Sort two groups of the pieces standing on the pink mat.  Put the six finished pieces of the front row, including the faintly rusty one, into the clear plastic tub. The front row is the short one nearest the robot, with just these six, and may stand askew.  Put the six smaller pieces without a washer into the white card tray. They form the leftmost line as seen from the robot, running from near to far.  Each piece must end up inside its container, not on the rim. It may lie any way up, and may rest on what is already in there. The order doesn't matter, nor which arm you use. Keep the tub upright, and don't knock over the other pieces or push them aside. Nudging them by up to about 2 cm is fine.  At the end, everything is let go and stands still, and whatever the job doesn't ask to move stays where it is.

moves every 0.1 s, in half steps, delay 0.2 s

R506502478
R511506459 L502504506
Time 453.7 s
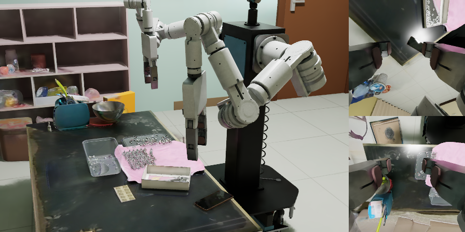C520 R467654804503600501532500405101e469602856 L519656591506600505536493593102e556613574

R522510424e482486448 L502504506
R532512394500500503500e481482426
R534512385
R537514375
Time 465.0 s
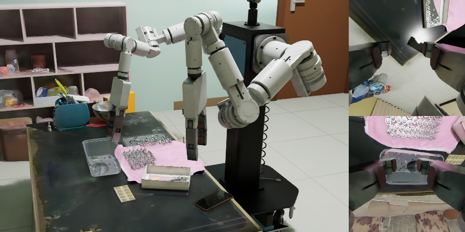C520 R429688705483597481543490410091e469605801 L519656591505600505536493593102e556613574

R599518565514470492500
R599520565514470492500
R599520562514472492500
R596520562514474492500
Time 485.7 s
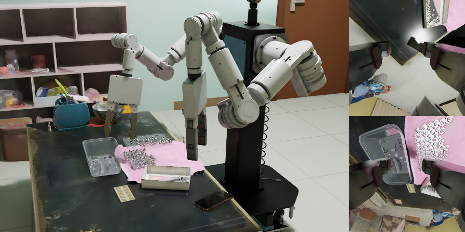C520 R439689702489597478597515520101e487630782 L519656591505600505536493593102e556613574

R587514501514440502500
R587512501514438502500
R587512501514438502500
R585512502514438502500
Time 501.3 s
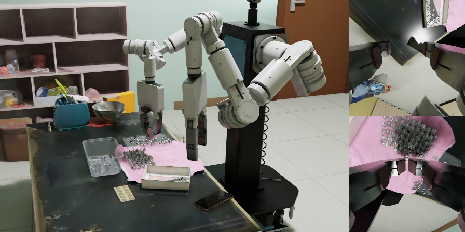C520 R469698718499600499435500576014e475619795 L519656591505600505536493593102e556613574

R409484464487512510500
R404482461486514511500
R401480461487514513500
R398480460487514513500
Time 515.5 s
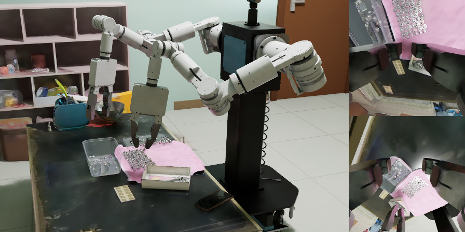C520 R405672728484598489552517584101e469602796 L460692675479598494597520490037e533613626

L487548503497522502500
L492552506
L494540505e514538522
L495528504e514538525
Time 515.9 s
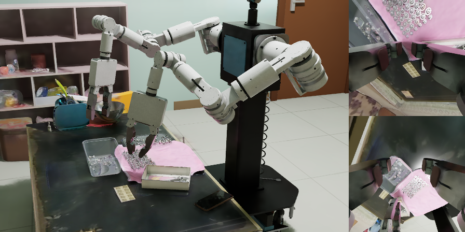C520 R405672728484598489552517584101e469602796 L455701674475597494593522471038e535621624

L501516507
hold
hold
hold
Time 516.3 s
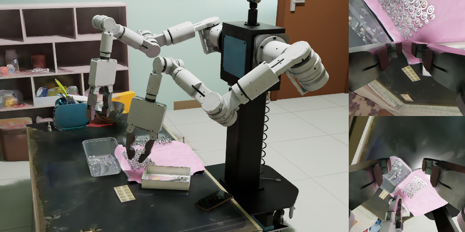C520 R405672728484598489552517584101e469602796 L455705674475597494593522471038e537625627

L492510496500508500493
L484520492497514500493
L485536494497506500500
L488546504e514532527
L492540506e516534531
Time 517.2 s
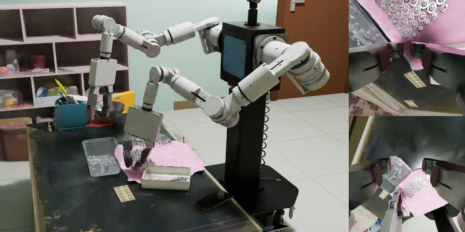C520 R405672728484598489552517584101e469602796 L451717675475597494591522466032e539630632

L501504507e506512521
L502502506e506512518
L502502506
hold
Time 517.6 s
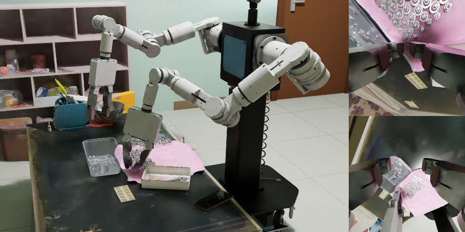C520 R405672728484598489552517584101e469602796 L450718676474596494591522465024e540632633

hold
hold
hold
hold
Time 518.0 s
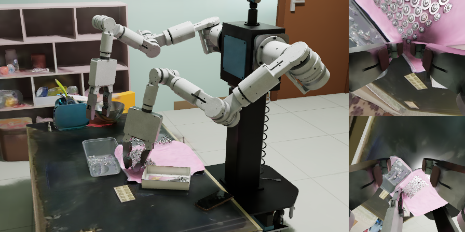C520 R405672728484598489552517584101e469602796 L450718676474596494591522466032e540632634

hold
hold
hold
hold
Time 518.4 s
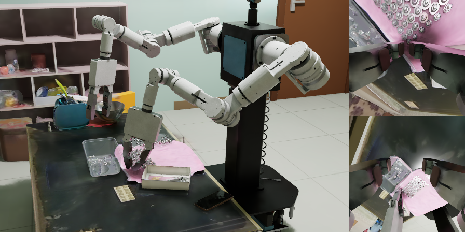C520 R405672728484598489552517584101e469602796 L450718676474596494591522466028e540632634

hold
hold
L504500502
L506500505
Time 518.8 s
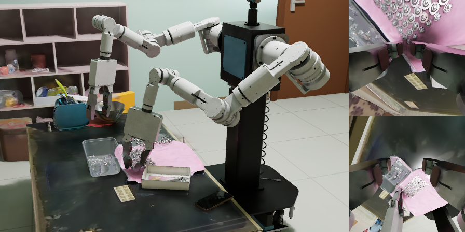C520 R405672728484598489552517584101e469602796 L450718676474596494591522466030e540632634

L504502505500500500492
L501504502500500500494
L501504502500500500496
hold
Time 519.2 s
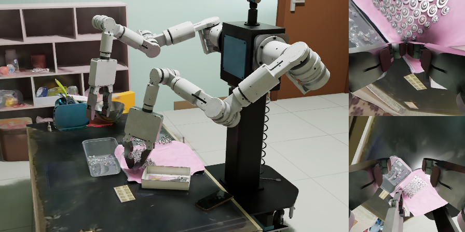C520 R405672728484598489552517584101e469602796 L451718676475597494591522465018e540632634

hold
hold
hold
hold
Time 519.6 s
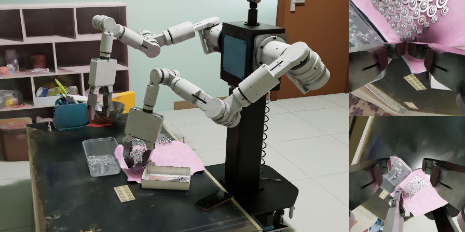C520 R405672728484598489552517584101e469602796 L451718676475597494591522465013e540633634

hold
L499496496
L498492491
L504470492
L512450493e497496500
L518434491e498494494
L526426488
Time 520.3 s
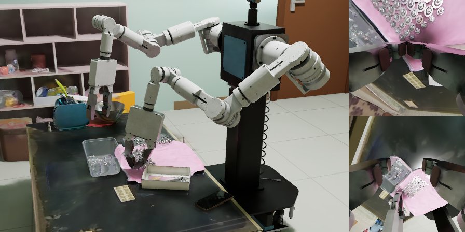C520 R405672728485598489552517584101e469602796 L453713675475597494592521466014e540632633

L517446486
L513472487
L507490492
hold
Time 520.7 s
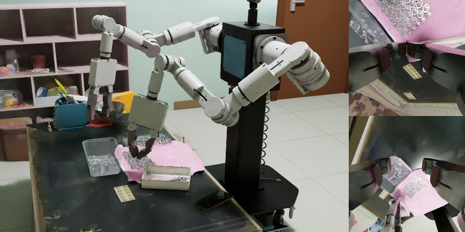C520 R405672728485598489552517584101e469602796 L457701672474596494591522465014e539631631

hold
hold
L514500492502500496500
L527502486502500493500
L548502473503500488500
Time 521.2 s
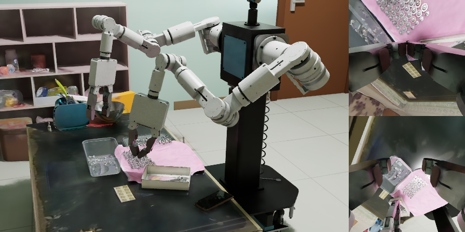C520 R405672728485598489552517584101e469602796 L459701671476597495592521466014e540631629

L566504461504498482500
L574508455505498481500
L577512453505498481500e509504447
L563532461504498482500e512508447
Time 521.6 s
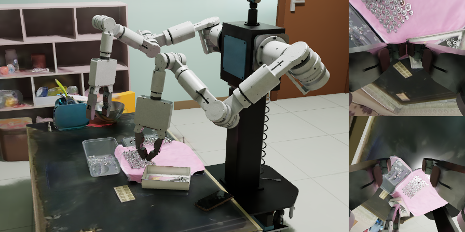C520 R405672728485598489552517584101e469602796 L472702664488599497594511467014e541633624

L550552466502500486500
L529556482502500493500
L514556492
L506542495
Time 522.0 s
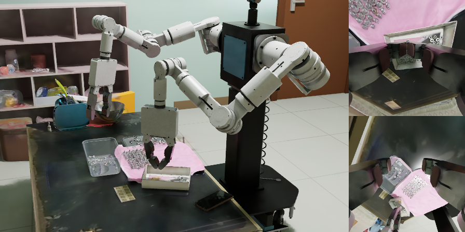C520 R405672728485598489552517584101e469602796 L483711657498600500595502468014e544636617

L504530499
L501514502
hold
hold
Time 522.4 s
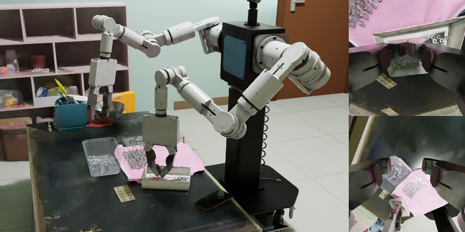C520 R405672728485598489552517584101e469602796 L484718657498600500595502468014e547640616

hold
L500498500500500500520
L502498499499500498520
L500498500500500500505
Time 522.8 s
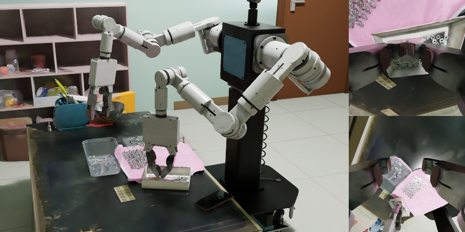C520 R405672728485598489552517584101e469602796 L484718657498600500595502468029e547640616

L498496501
L497474502
L494454505500496500500
L460442526500486503507
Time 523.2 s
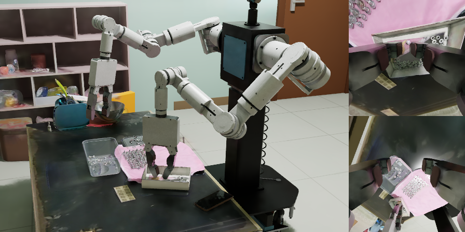C520 R405672728485598489552517584101e469602796 L484716657499600500595501468032e545638618

L431438548499476506509
L417440562501472507500
L409444566501470507500e451404558
L426460555499474506500e462410545
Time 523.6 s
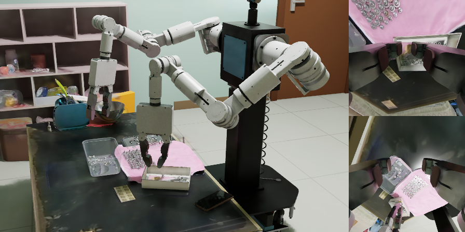C520 R405672728485598489552517584101e469602796 L472704666496600499599504483037e539627626

L441472536496480505500
L469510522500488503500
L488540514
L498540504
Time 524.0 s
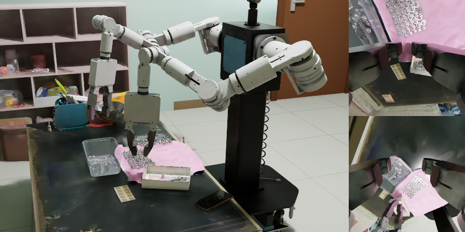C520 R405672728485598489552517584101e469602796 L458699675491600499600509499038e533615635

L503528500e501504492
L501516502e498498491
L499504496
hold
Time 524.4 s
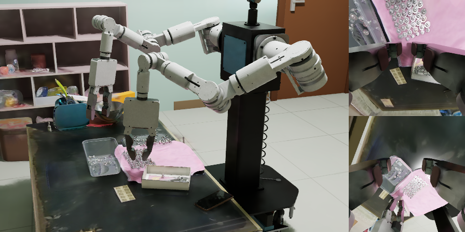C520 R405672728485598489552517584101e469602796 L459706676492600499600508499038e533616635

hold
L497510500498500501493
L492522499498500501493
L493536501
L500546503
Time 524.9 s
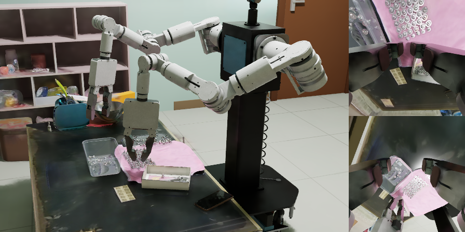C520 R405672728485598489552517584101e469602796 L457708675491600498600509500027e534617635

L502544503
L503540500502500499505
L503528500
L501516502
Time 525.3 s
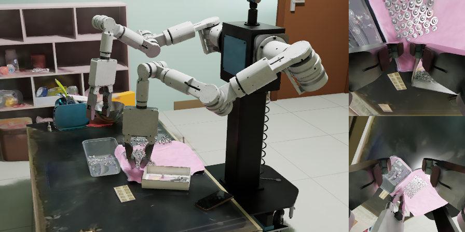C520 R405672728485598489552517584101e469602796 L457717676491600499600509499032e534619636

L501508507
L500504510
L501500507
L501500502500500500505
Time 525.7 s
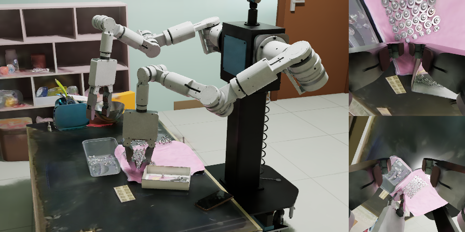C520 R405672728485598489552517584101e469602796 L457719677492600499600508500024e535620636

L500500500500500500505
hold
hold
hold
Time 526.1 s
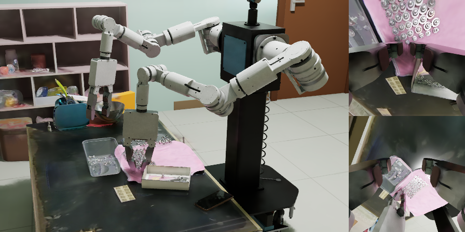C520 R405672728485598489552517584101e469602796 L457719677492600499600508499031e535620637

hold
hold
L500500500500500500505
hold
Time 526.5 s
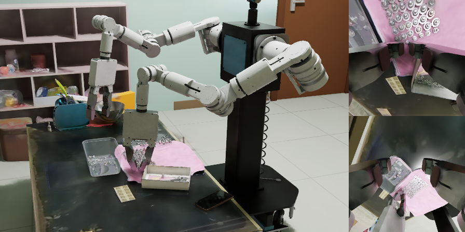C520 R405672728485598489552517584101e469602796 L457719677492600499600508499028e535620637

hold
hold
hold
hold
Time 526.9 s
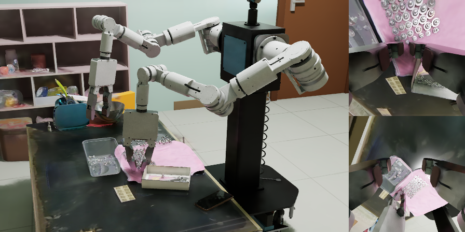C520 R405672728485598489552517584101e469602796 L457719677492600499600508499025e535620637

L500500500499500498505
hold
hold
hold
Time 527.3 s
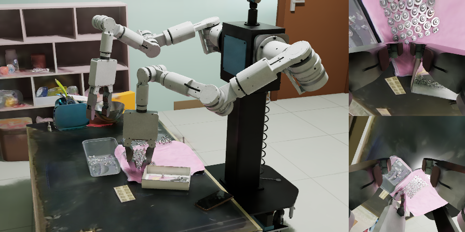C520 R405672728485598489552517584101e469602796 L457720677492600498600508500032e535620638

hold
L501500504
L501502507501500502505
L499502506500500500493
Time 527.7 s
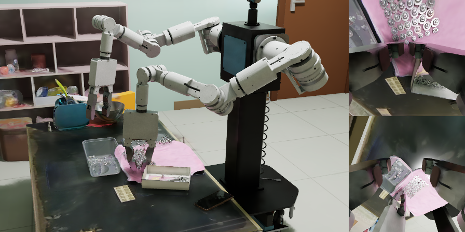C520 R405672728485598489552517584101e469602796 L458720677492600498600508499031e535620638

L500500503500500500489
L500498500498500501493e502506503
hold
hold
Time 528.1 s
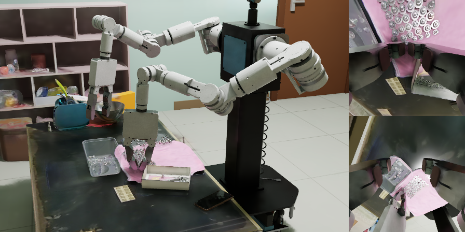C520 R405672728485598489552517584101e469602796 L457719678491600498600509499015e535619638

hold
hold
hold
hold
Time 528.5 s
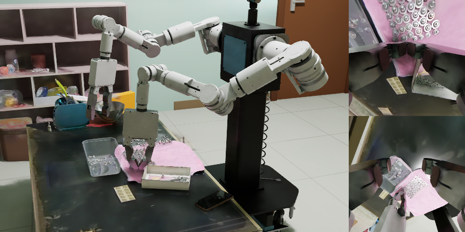C520 R405672728485598489552517584101e469602796 L457719678491600498600509499014e535620638

hold
L499496496
L501492492
L499470496
L499452498
L511434491
L528424483
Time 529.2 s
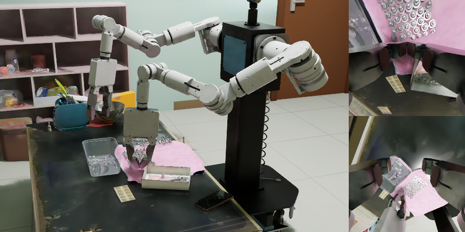C520 R405672728485598489552517584101e469602796 L458714677492600497600508499014e534619636

L525448480
L518474484
L509490493
hold
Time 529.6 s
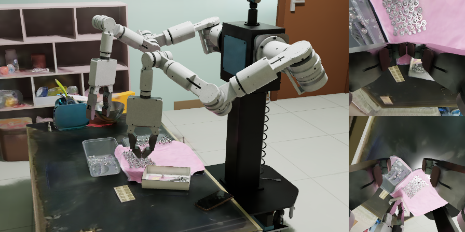C520 R405672728485598489552517584101e469602796 L462702674491600497600509499014e534618632

hold
hold
L510502490
L520506477500500497500
L536510459502500496500
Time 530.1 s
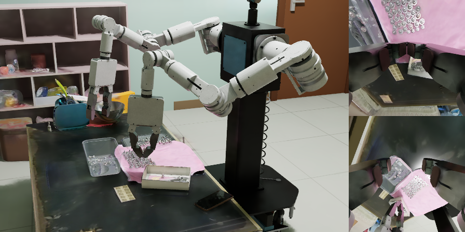C520 R405672728485598489552517584101e469602796 L463701673491600498600509499014e535620629

L548512445502500496500
L558516432501500494500
L566518428502500493500
L554530440
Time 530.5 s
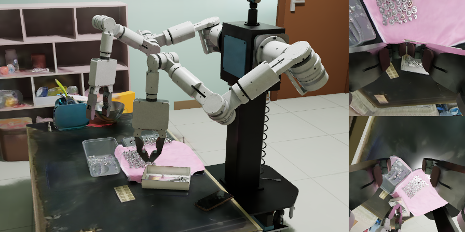C520 R405672728485598489552517584101e469602796 L474704662495600498600505499014e539627620

L542540450500498497500
L526546472
L511550489
L506540495
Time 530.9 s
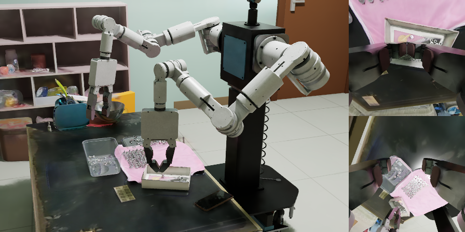C520 R405672728485598489552517584101e469602796 L483712651498600499600502500014e545635611

L503528498
L500512500
Le500504510
Le500504510
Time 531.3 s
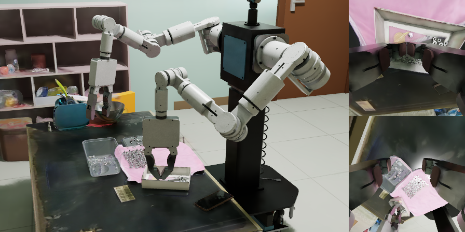C520 R405672728485598489552517584101e469602796 L484718652498600500600502500014e548638610

hold
hold
hold
L500500500499500498519
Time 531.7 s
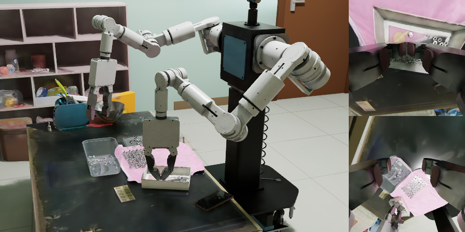C520 R405672728485598489552517584101e469602796 L483718651497600499600503500014e548639610

L500498500499500498519
L500496500500502500505
L500496500
L500474503500496500500
L499454506500492500500e488488517
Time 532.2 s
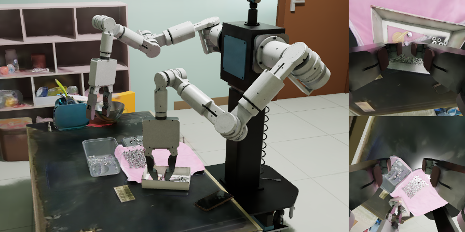C520 R405672728485598489552517584101e469602796 L484718651499600499600501499035e547639612

L496448534501470502506e482488539
L496452556503448500509
L496458569502438499500
L497462578500430500500
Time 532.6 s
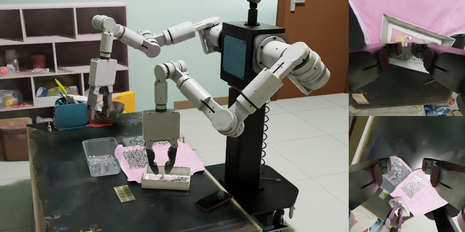C520 R405672728485598489552517584101e469602796 L484708657499600500597501523038e544636618

L498464582501430502500e481476558
L498466582503430500500e480468546
L495474562500442500500
L495484555500456500500
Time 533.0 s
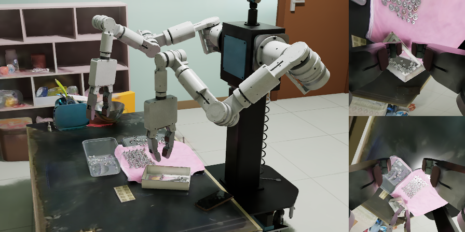C520 R405672728485598489552517584101e469602796 L484700674499600500569501572038e541633631

L496516541500474500500e494488505
L495544526500492500500e497496480
L495540504
L498528504
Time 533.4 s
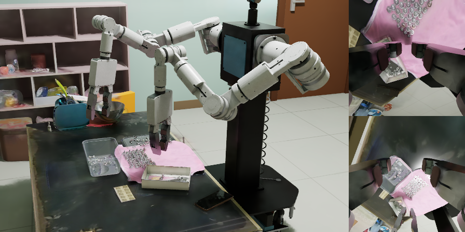C520 R405672728485598489552517584101e469602796 L482702683498600499552501585038e539630637

L501516504
L501504502e497496490
Le497494490
L498500497
